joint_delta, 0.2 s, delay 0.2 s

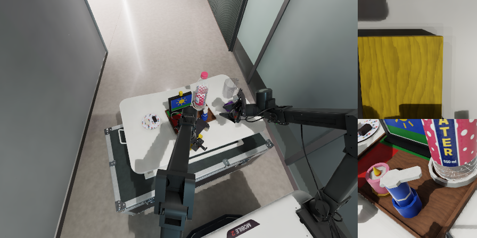R joints 3 111 66 13 -41 -6, 493 -163 97, 59 69 -43, 63 -72 -28, 59. L joints -30 134 113 -54 7 33, 433 30 15, 12 -23 -97, -90 -45 -1, 44. Camera 142 209 709, 52 -20 -83, -37 -93 0

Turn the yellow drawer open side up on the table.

R466463558308453599501 L499474506485505505456
